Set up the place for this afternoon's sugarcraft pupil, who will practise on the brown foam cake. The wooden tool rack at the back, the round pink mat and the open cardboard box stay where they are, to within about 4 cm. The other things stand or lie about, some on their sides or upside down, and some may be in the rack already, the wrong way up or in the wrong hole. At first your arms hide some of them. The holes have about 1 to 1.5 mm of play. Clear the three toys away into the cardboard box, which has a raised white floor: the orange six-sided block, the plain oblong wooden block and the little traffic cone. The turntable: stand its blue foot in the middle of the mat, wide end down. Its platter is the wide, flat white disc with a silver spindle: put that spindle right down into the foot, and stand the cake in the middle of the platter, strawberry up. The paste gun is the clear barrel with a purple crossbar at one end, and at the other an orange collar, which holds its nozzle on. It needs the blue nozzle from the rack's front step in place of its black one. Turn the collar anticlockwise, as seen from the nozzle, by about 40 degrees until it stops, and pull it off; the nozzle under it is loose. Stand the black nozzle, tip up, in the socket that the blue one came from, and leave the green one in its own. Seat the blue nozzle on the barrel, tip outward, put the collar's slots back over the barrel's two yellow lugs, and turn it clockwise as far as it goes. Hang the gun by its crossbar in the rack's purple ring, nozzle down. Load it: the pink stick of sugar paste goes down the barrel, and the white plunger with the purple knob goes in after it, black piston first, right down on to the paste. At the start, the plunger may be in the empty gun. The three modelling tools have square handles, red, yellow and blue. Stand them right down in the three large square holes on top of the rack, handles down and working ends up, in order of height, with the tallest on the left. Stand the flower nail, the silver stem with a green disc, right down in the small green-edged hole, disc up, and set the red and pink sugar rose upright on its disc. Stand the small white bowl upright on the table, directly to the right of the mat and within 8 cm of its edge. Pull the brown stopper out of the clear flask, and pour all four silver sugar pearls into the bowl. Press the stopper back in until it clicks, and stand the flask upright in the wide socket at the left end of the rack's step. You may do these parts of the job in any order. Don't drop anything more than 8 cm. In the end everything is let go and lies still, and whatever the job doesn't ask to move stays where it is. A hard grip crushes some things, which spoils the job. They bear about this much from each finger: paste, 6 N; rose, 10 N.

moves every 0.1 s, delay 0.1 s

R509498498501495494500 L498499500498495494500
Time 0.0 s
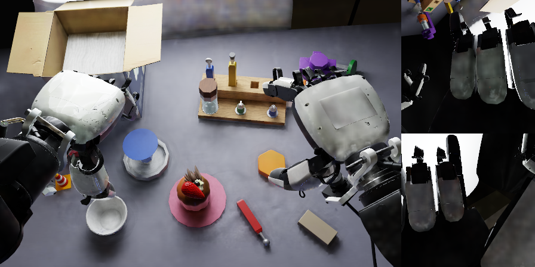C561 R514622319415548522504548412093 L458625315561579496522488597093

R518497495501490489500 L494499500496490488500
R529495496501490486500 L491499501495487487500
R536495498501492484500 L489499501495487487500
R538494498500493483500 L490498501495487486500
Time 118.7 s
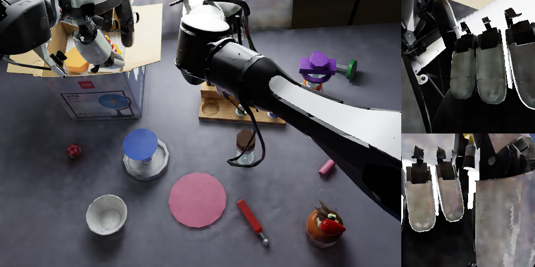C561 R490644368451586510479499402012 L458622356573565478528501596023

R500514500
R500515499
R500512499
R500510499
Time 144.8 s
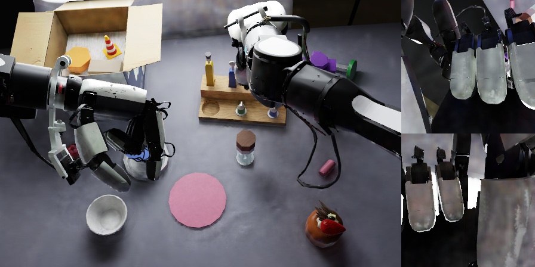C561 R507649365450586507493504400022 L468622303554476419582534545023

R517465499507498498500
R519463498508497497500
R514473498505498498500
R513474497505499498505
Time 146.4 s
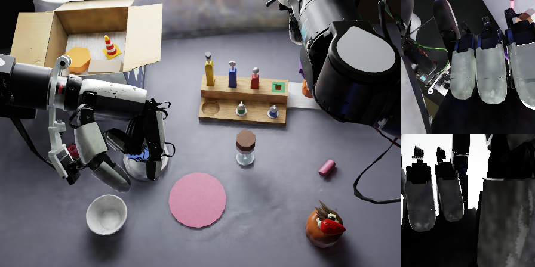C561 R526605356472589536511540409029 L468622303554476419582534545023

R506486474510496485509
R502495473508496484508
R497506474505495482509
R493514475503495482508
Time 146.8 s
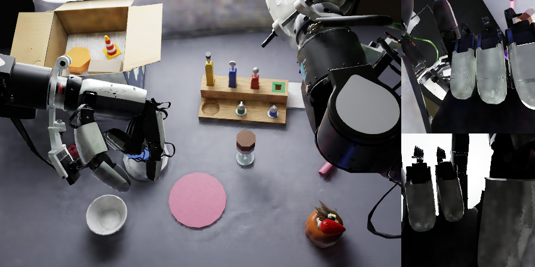C561 R528599347490588547526547416034 L468622303554476419582534545023

R490521477501494482508
R487526478500494481507
R484532480499493482507
R482536482498493482506
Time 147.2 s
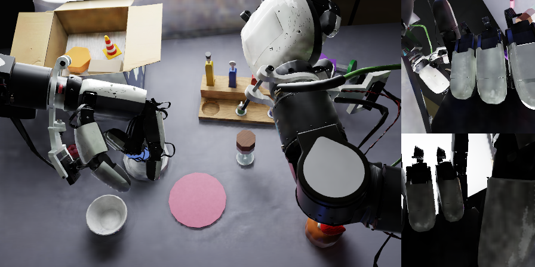C561 R525607340510587548542540419038 L468622303554476419582534545023

R487528487497495488505
R486528490497496490500
R486529492499496488500
R485534491498496487500
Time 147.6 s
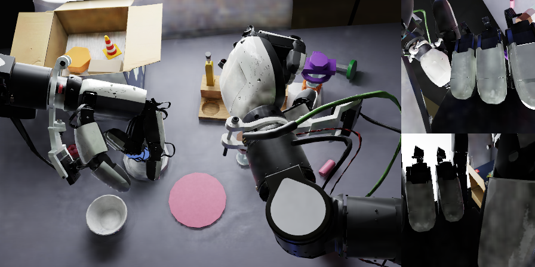C561 R520617335523585548554530421039 L468622303554476419582534545023

R483538490497496488500
R482537492498497489500
R483538493498497489500
R487528495498498493500
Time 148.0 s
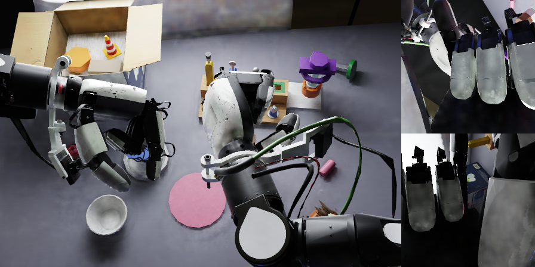C561 R515630333535581547561518423040 L468622303554476419582534545023

R487527496498499493500
R487530497499499492500
R484535497499499491500
R487529495499499493500
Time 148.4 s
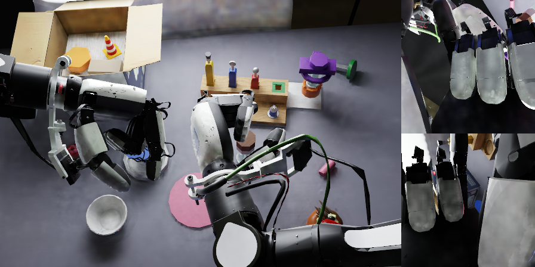C561 R511641332543578546564510424040 L468622303554476419582534545023

R488523497500500495500
R491519499500501495500
R492518500500501495500
R492516499500500496500
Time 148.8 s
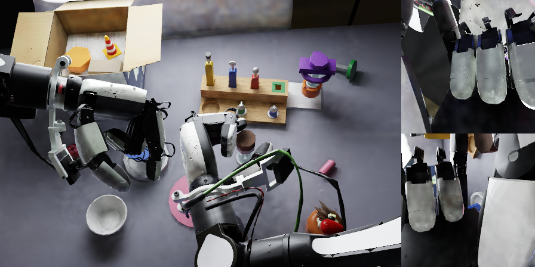C561 R507650331548575545565504424040 L468622303554476419582534545023

R494513498
R496511498500501498500
R497511498
R496509499500500498500
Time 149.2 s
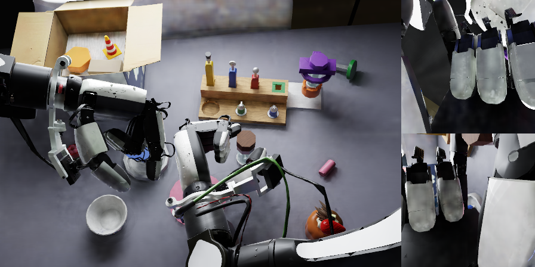C561 R505654331551573546565503424040 L468622303554476419582534545023

R496508500
R497509500500500498500
R498505500
R499503500
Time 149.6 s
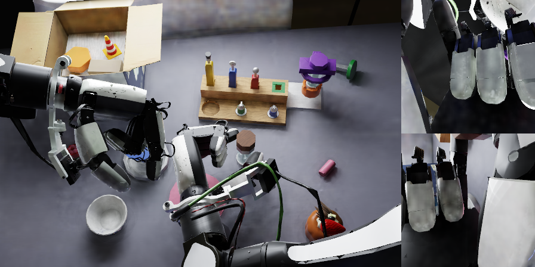C561 R504657331553572545564501423040 L468622303554476419582534545023

hold
hold
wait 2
R501506501
R502513502
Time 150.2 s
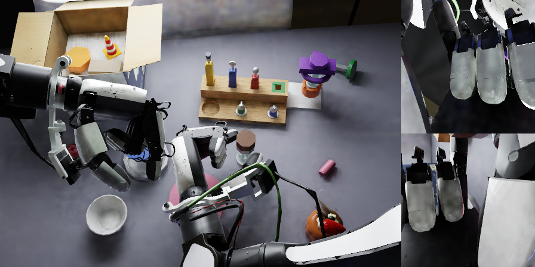C561 R504657331553571546564501423040 L468622303554476419582534545023

R504518502
R504520502
R502512502
R501507501
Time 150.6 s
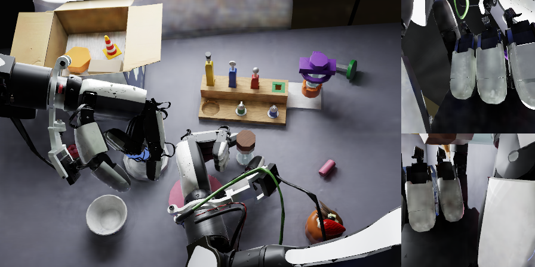C561 R505663331554571545564501423040 L468622303554476419582534545023

R500504501
R500502501500499500477
R500501500500500500477
R500501500500500500483
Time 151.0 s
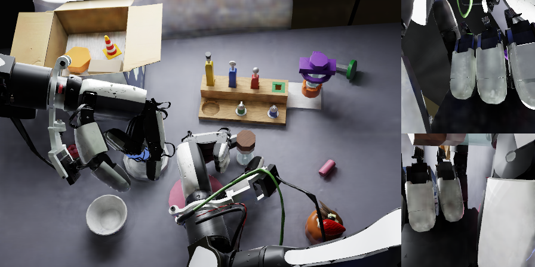C561 R505665332554571546564501424032 L468622303554476419582534545023

R501500500500500500495
R500500500500500500495
R501500500500500500495
R500496500500500500505
R500493501
R500485501
R500478501
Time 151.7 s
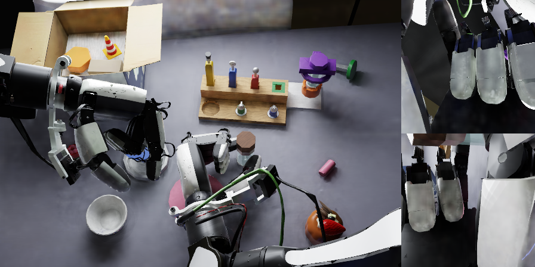C561 R505664331554572545565499424027 L468622303554476419582534545023

R500482502
R500490503
R501496502
R501498501
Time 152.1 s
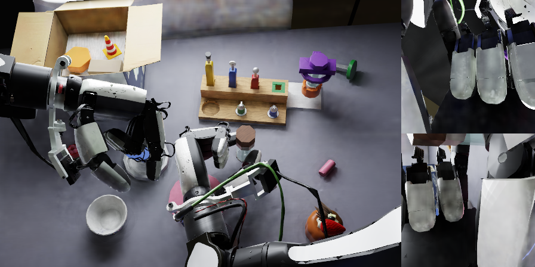C561 R505660332553572545565500424027 L468622303554476419582534545023

R501498501
R501498501
R501498501
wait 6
R513493501 L496505499505500500496
R526486502 L491510499510500501500
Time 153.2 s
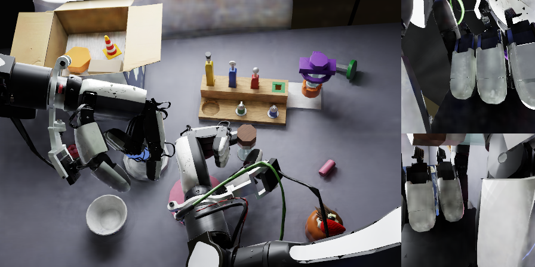C561 R505659332553571546565500424027 L469623303554478419583533546023

R537481504 L488512498511499501500
R528486505 L490507499507499501500
R527486504 L491507499506499501500
R529483504 L490511499510499501500
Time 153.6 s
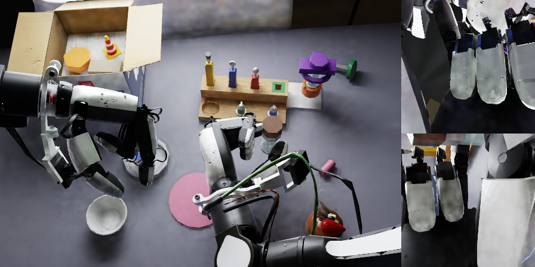C561 R516654332554571545564500423027 L465626302554489416583527549023

R534480504 L489513498511499501500
R527485505 L491507498506499500500
R527485504 L491507498506499500500
R529483503 L490511498510500501500
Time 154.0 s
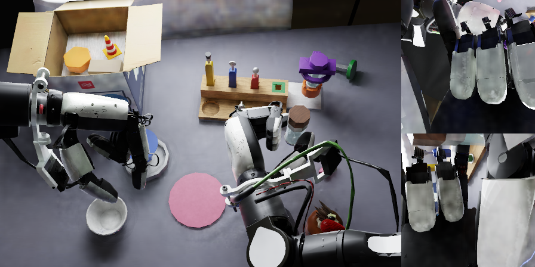C561 R526648333554571545564500423027 L462631302554500416583520553023

R534480504 L487513497511499501500
R528485504 L491507498506499501500
R529485504 L491507498506499501500
R530484503 L490511499510499501500
